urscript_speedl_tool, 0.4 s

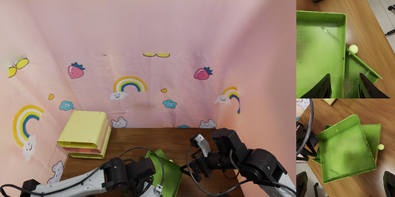R 175 574 200, -64 74 20, 65 39 65, 98. L 11 691 103, 44 88 -20, -41 0 -91, 36. Camera 878, 1 72 69, 100 -2 0

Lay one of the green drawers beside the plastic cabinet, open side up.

speedl(in_tool([0.000, 0.000, 0.000, 0.00, 0.00, 0.00]), a=5) # right
rq_move(0) # right
speedl(in_tool([0.008, 0.008, 0.012, -0.03, -0.01, 0.09]), a=5) # left
rq_move(162) # left
